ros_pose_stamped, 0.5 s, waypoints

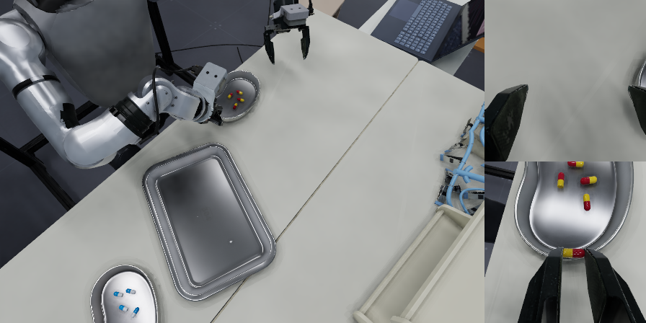R 202 91 54, -13 61 -78, 98 19 -2, 17. L 251 320 82, 57 -44 -69, -59 -80 2, 81. Camera 503 -177 563, -28 35 -89, 77 64 1
right_pose: {position: {x: 0.2024, y: 0.0914, z: 0.0544}, orientation: {x: -0.605, y: -0.725, z: -0.203, w: 0.259}}
right_gripper: {position: 0.0169}
left_pose: {position: {x: 0.2506, y: 0.3203, z: 0.0824}, orientation: {x: 0.874, y: -0.284, z: 0.371, w: 0.132}}
left_gripper: {position: 0.0809}

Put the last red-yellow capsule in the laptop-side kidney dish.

right_pose: {position: {x: 0.1853, y: 0.1243, z: 0.0525}, orientation: {x: -0.570, y: -0.747, z: -0.204, w: 0.275}}
right_gripper: {position: 0.0134}
left_pose: {position: {x: 0.2506, y: 0.3203, z: 0.0824}, orientation: {x: 0.874, y: -0.283, z: 0.371, w: 0.133}}
left_gripper: {position: 0.0818}
